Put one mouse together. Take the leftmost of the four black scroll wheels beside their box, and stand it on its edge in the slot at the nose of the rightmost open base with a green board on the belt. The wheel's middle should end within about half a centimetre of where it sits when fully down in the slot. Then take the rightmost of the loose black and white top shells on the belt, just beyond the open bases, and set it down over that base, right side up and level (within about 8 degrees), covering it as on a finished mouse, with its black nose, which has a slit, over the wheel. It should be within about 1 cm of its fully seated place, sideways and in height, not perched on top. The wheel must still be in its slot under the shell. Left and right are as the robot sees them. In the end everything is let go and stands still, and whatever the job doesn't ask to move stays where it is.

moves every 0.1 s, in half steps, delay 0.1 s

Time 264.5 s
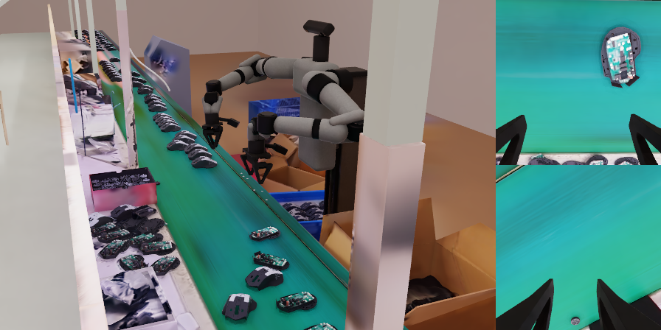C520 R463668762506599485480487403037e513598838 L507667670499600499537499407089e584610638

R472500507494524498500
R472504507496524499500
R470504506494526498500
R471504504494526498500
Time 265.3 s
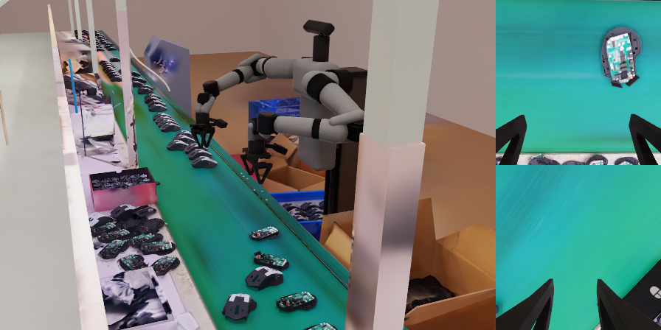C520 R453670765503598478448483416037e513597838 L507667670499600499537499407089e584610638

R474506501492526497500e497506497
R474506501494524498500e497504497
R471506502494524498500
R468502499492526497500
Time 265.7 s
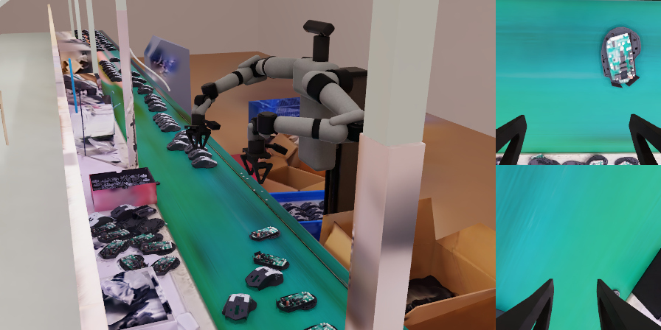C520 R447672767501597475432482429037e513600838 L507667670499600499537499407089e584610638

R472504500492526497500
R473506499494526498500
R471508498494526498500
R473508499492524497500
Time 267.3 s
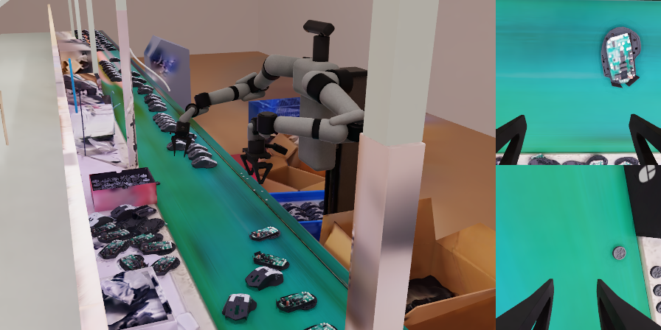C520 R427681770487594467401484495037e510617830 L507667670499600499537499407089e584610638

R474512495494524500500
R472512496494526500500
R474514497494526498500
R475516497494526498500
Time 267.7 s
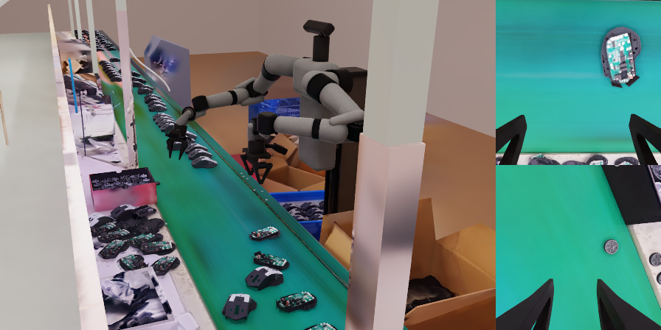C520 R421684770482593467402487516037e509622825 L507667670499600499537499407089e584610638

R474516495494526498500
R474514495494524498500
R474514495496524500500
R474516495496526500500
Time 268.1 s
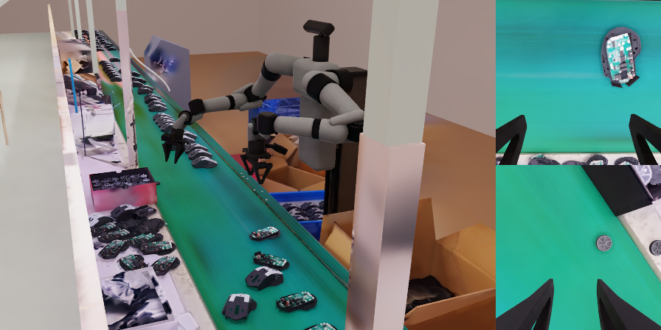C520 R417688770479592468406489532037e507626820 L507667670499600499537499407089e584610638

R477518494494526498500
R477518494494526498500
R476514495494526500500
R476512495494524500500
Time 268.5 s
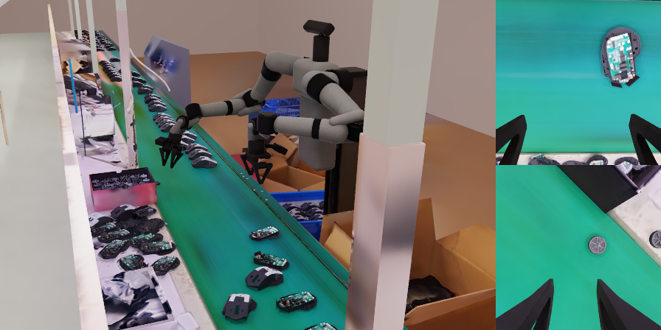C520 R413693769474592469414492550037e505631813 L507667670499600499537499407089e584610638

R484508496496516500500
R487508495497514501500
R485510499498518499500
R485514499496518499500
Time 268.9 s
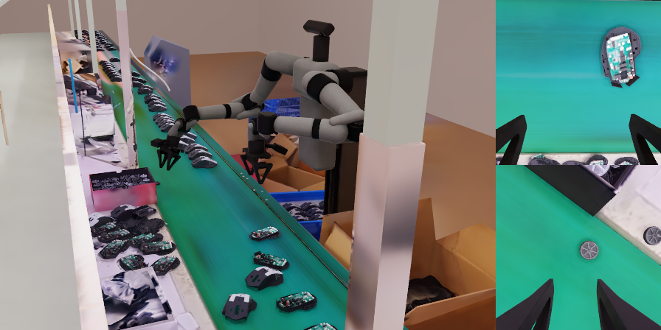C520 R411696769472591471420494560037e504634808 L507667670499600499537499407089e584610638

R484510496496516499500
R486508497498514499500
R488506498497512501500
R490506498497512501500
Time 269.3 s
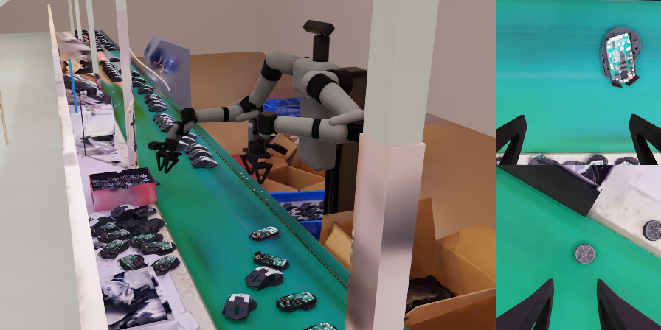C520 R409697768470591472426496567037e503635803 L507667670499600499537499407089e584610638

R491510501498512499500
R494510498498512499500
R492506497498510499500
R492506499498510499500
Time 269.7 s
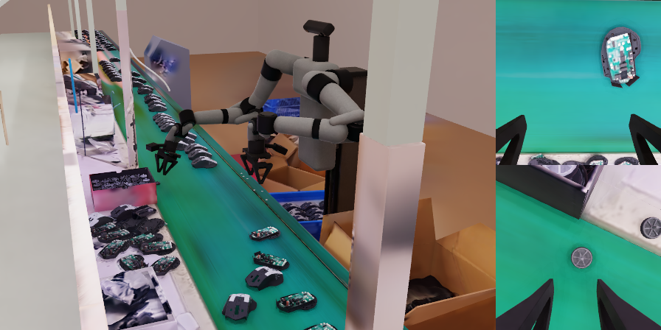C520 R408699768468591473430497572037e503636801 L507667670499600499537499407089e584610638

R493508502498510499500
R492506499497510501500
R492504497497508501500
R494504498498508499500
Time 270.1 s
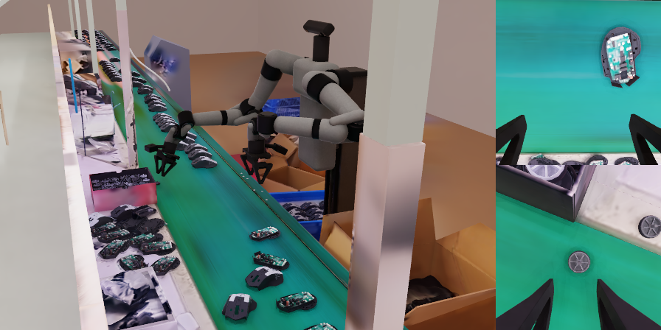C520 R407701768467591473435499576037e502637797 L507667670499600499537499407089e584610638

R496506500498510499500
R494506500498512499500
R494508498498512499500
R494508498498510499500
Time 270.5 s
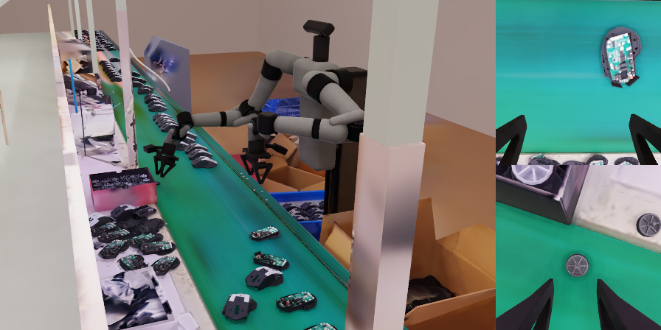C520 R406702768466591475440500580037e502638795 L507667670499600499537499407089e584610638

R496504499500506500500
hold
hold
hold
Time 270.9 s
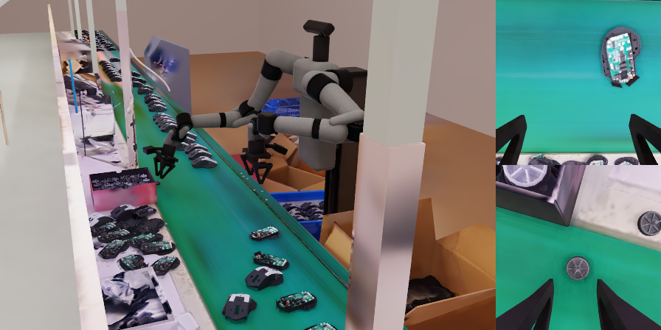C520 R405703768466591475442500581037e502638793 L507667670499600499537499407089e584610638

hold
hold
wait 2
R497506501
R496510499
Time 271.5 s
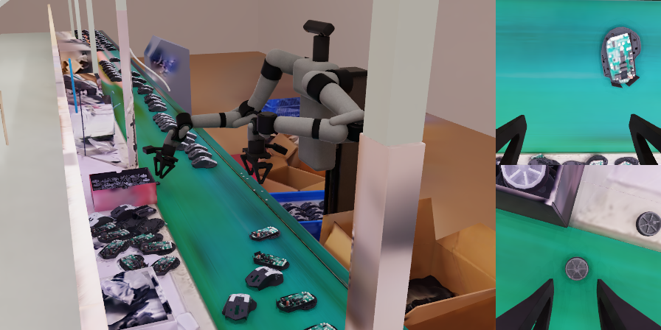C520 R405703768466591476443500582037e502638793 L507667670499600499537499407089e584610638

R493510495
R492506493
R491504495
R493506495
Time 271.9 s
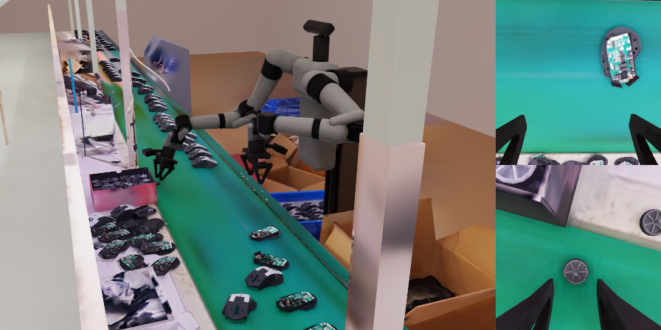C520 R405705768466591476443500582037e501637791 L507667670499600499537499407089e584610638

R493506495
R493506495
R493504495
R493504495
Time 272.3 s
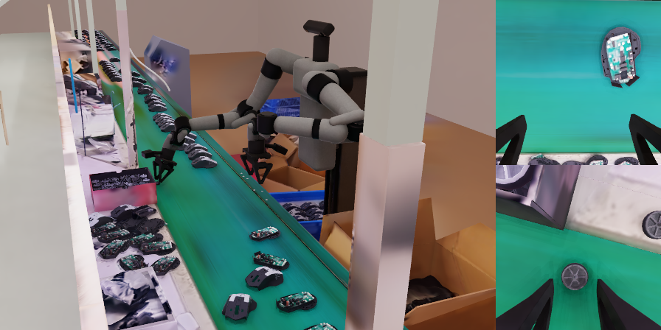C520 R404707767466591476443500582037e500637790 L507667670499600499537499407089e584610638

R493506495
R493506495
R493504495
R491504495
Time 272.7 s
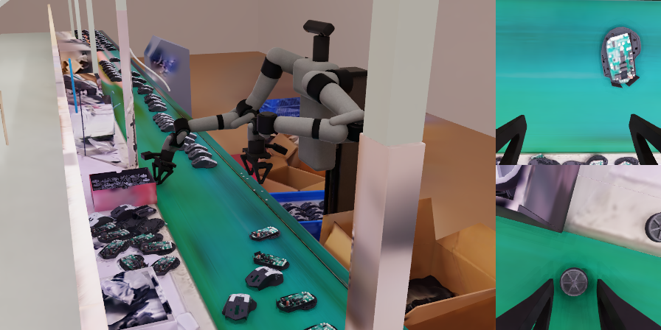C520 R403709767466591476443500582037e499636788 L507667670499600499537499407089e584610638

R493502495
R495498496
R497496497
R497498497
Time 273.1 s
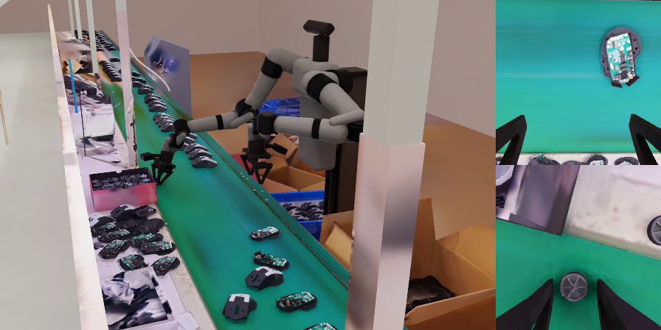C520 R403710767466591476443500582037e498635787 L507667670499600499537499407089e584610638

hold
R497498497
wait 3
R500498500500500500480
R500500500500500500480
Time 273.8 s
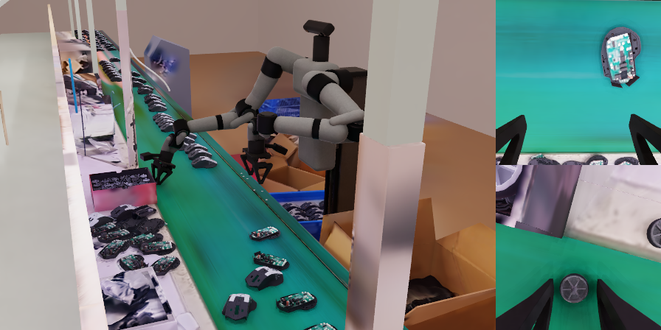C520 R403709766466591476443500582027e498635787 L507667670499600499537499407089e584610638

R499500502500500500491
R500500500500500500495
R500500500500500500495
R500500500500500500494
R500500500500500500504
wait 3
R504488500 L499500502504500500460
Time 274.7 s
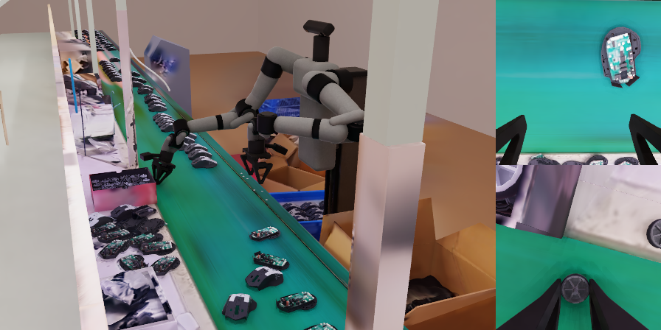C520 R403709766466591476443500582024e499636788 L507667670499600499537499407089e584609638

R510478502 L497500503509498499460
R513472500 L497502503511498498460e494474493
R515486506 L495500507511500500470e492464493
R524496498498498495500 L494496498506500502486
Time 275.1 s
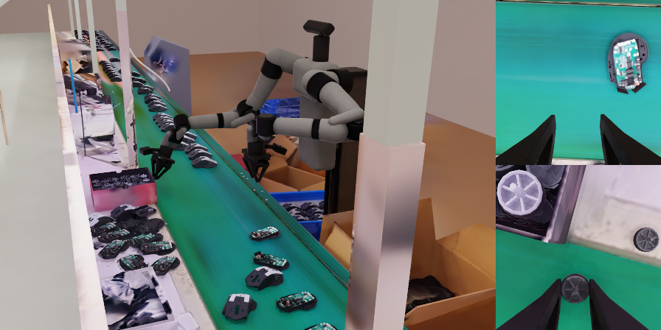C520 R402703766463590476443498582024e500637790 L507668671501600505538504408033e584608638

R529492491495496496500 L491494495506498502500
R527486491494494498500 L496500500508500501500
R528488493495494496500 L497500503511500500500e492482497
R530490494495494496500 L495498507511500500500e491478497
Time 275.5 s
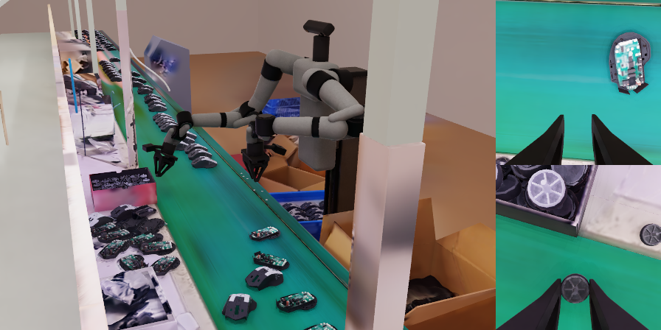C520 R406699764464589473441501581024e503639794 L506668671501599511539510409023e583605637

R529488491495494496500 L494496500506500500500
R529490491495494496500 L490496498506500500500
R526492493495496496500 L494498504508500501500
R527492491495494496500 L495498509510500502500
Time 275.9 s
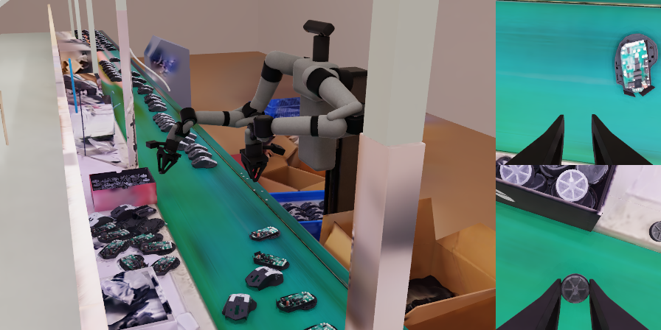C520 R409696763465589469438503579024e505641797 L505668670501599514540512409023e582604637

R530494488493492495500 L495500509511500500500
R531492486493492495500 L492500505511500500500
R533494485493492495500 L493498508511500500500e492496499
R533494485492492497500 L492498510511500500500e492494499
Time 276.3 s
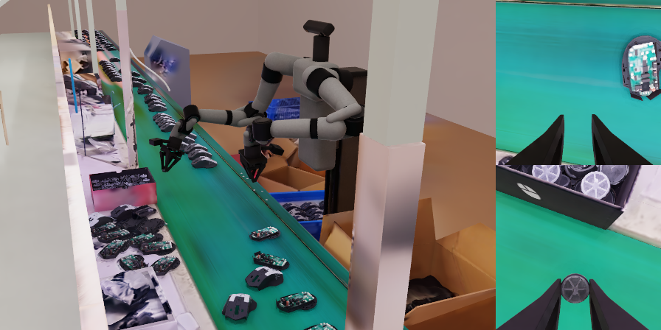C520 R413693760467588464435507576024e508642800 L504668671502598520541517410023e581605637

R533494486492490497500 L491496507510500502500
R533494486493490495500 L489496507510500502500
R528494489493492495500 L492498510510500502500
R529494485493492495500 L492498510508500501500
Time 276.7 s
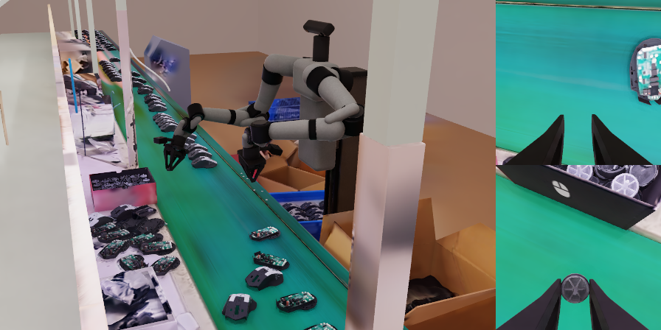C520 R418690757470586458430510571024e510643803 L503669672502597525541522412023e580605637

R531496486493492495500 L492498510510500502500
R531496484493492495500 L492500510511500500500
R531494486493492495500 L492498510511500500500
R531494486492492497500 L492498510511500500500
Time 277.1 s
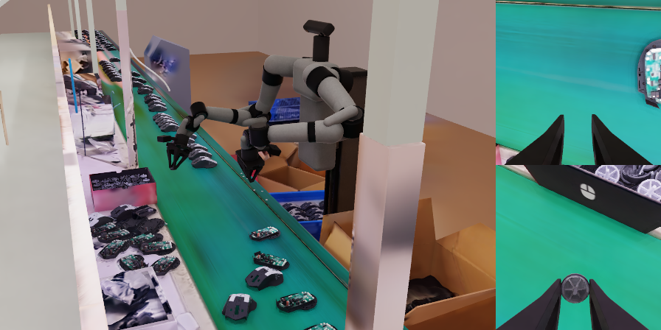C520 R423688753473584453427514567024e512643805 L502669673502595530542527413023e579607638

R531494486492492497500 L490498509510500502500
R531496484493492495500 L490498509511500500500
R529496485493492495500 L491498512511500500500
R527494484492492497500 L493498508508500501500
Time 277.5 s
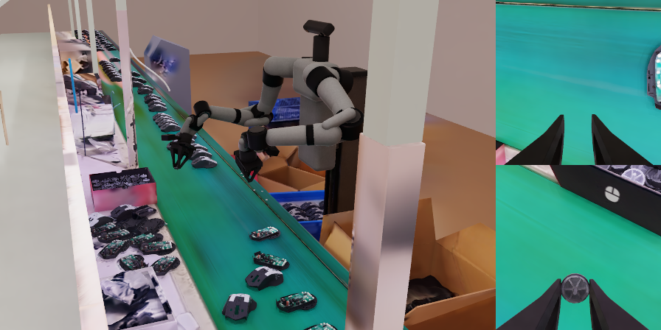C520 R427686750476582448424517562024e515644807 L500669674502593536543532415023e577608638

R530496483492492497500 L492498510508500501500
R532496482493492495500 L492498510511500500500
R530494481492492497500 L492498510511500500500
R528494481492490497500 L490498509510500502500
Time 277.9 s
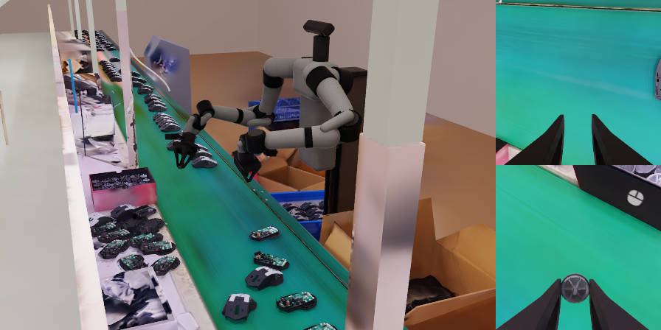C520 R432684747479579443421520558024e517645809 L499670675502591541544536418023e576610639

R530496481492490497500 L490498509510500502500
R530496481492490497500 L491498512513500500500
R531496479492490497500 L491496512511500500500
R530496483493492495500 L492496510510500502500
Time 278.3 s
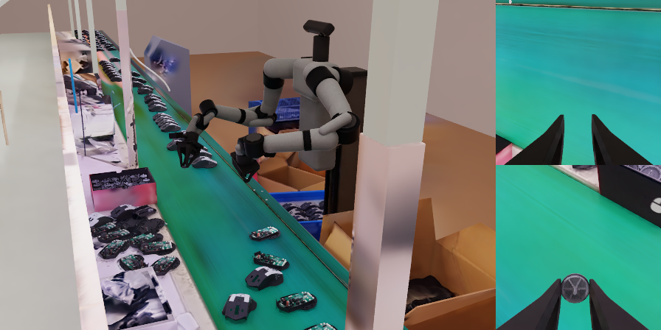C520 R437683743483577439418523552024e519646810 L498670676503588547545541420023e574612640

R530496481492492497500 L493496508510500502500
R528496481492490497500 L493498508511500500500
R531498479491490497500 L490496509510500502500
R531496479492490497500 L490496509510500502500
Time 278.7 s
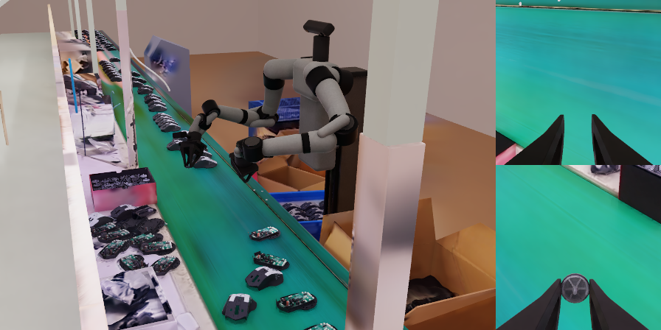C520 R440681740486574435416525547024e521647810 L497670677502586551545544423023e573613640

R532496478492490497500 L490496509510500502500
R530494477492490497500 L492496510511500500500
R531496479493490495500 L494496511511500500500
R531498479493490495500 L493496506510500502500
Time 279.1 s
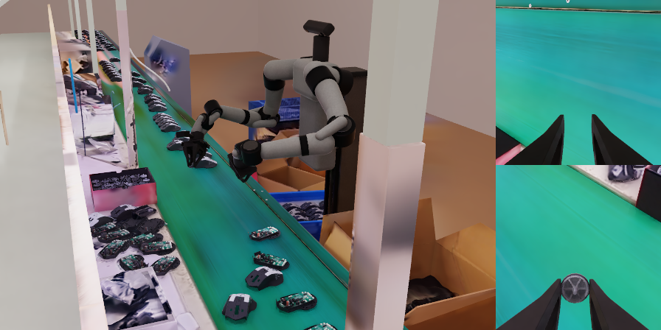C520 R445680736489571430413528542024e522648811 L495670678503583556546549426023e571615641

R532498478492490497500 L493496506510500502500
R534498476492490497500 L493496508510500502500
R535498474491490497500 L493494508510500502500
R533498474491490497500 L495494509513500500500
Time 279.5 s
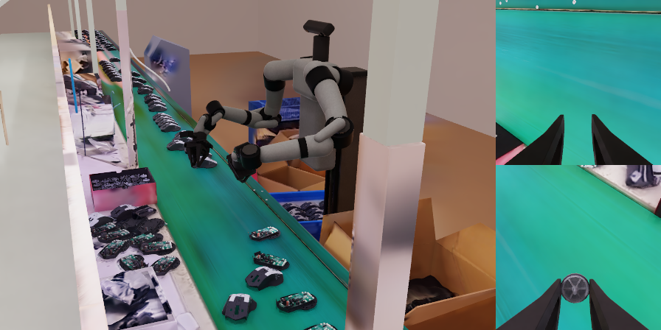C520 R449679733493568427412529537024e524648811 L495671679502580560546552428023e570616641

R532498476492490497500e504498508 L493496508513500500500
R535496474492488497500e503496510 L493496508510498502500
R528496481494490498500 L495494509510500502500
R526498482492492497500 L495496507508500501500
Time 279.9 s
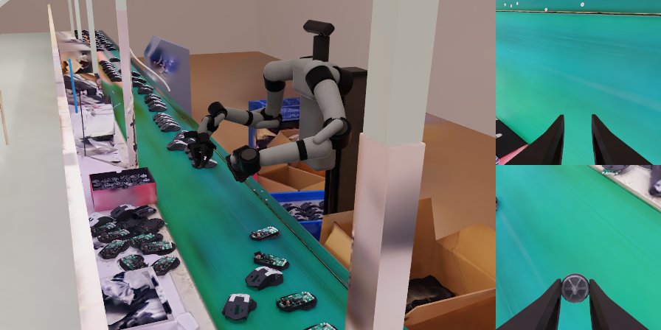C520 R453678728497565424410531530024e525648811 L494670679502576565547556432023e568617642

R532500478492490497500 L496498505506500500500
R535498474493490495500 L495496507508500501500
R533496474491490495500 L496496505508500501500
R530496475491490497500 L498496506506500500500
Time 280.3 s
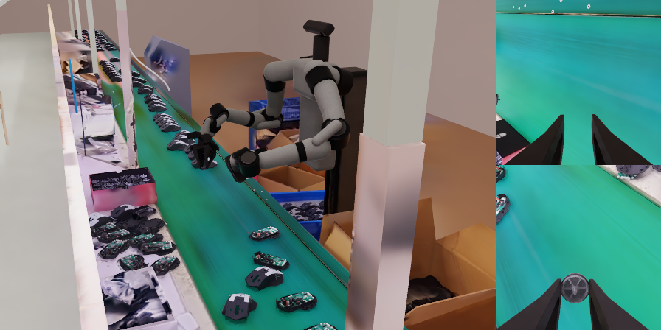C520 R457677725501562422409533524024e526649811 L493671680502573568548559435023e567617643

R533498474491490497500 L496496505506500500500
R535498474492490497500e502496507 L496496505508500501500
R532494476492490497500e499494508 L496496505506500502500
R527496480494490498500 L498496506
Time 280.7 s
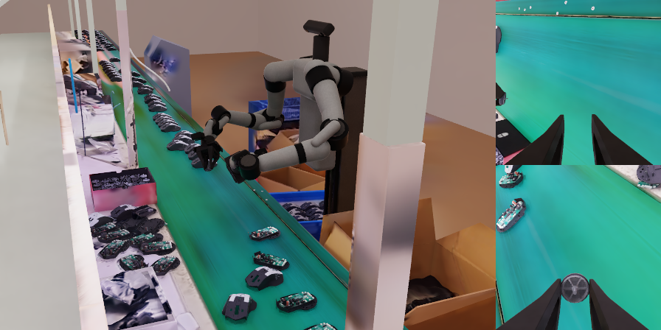C520 R463677720507557418408535517024e527649811 L493671680502571570548561437023e567618643

R524498481494492498500 L498496506
R527498478492490497500 L497496503
R528498476492490497500 L497496503
R530498475492490497500 L499498504
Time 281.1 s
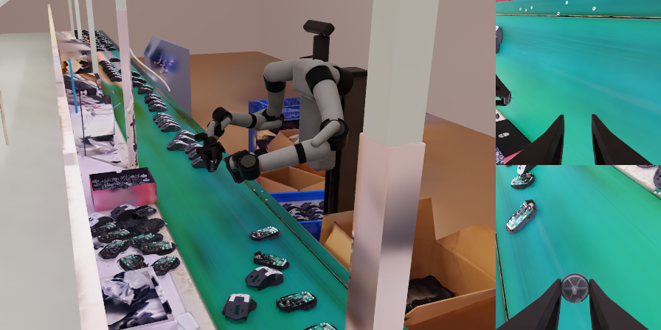C520 R466676716511554417407535511024e527649812 L493670680502571571548561437023e567618643

R530500477492490497500
R527498478491490497500
R527500478492492497500
R527500478492492497500e495496502
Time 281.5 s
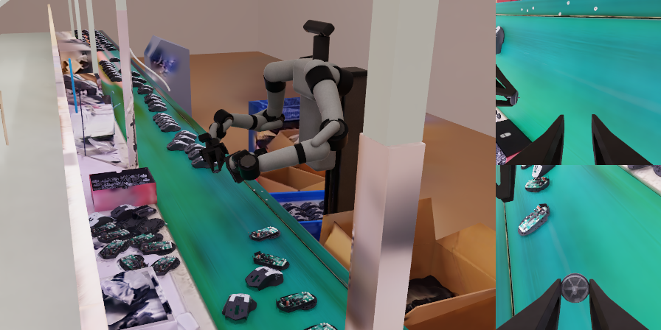C520 R470675712516550415407535504024e527649811 L493670681502570571548562438023e566618643

R528502476493490495500e494494504
R525504479495492496500
R520500482494492500500
R525500479492490499500
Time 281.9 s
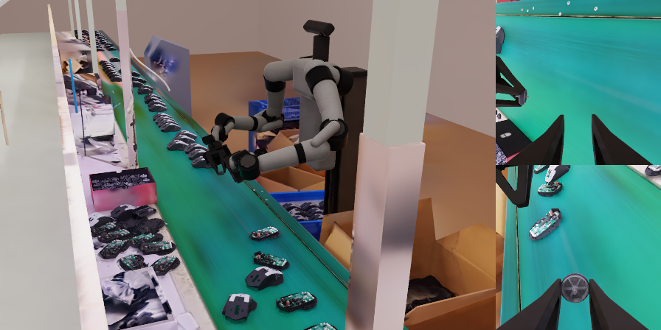C520 R475675707521546413407537497024e527649810 L493670681502570571548562438023e566618643

R525504479494490498500
R525502477495492496500
R523496479492492497500
R521498478492492497500
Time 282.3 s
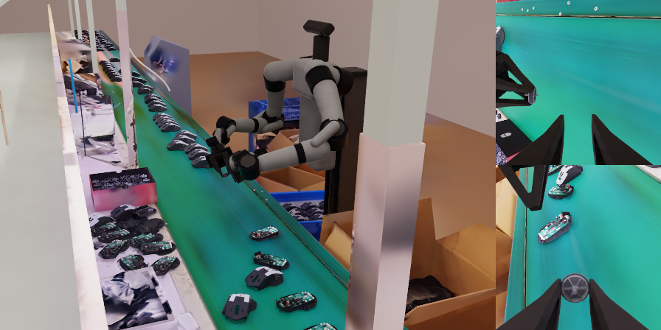C520 R480675702526541413408537490024e526650809 L493670681501570571548562438023e566618643

R523502479494490498500e491496497
R525500477492490497500e491496497
R520498480494492500500
R520502482494492498500
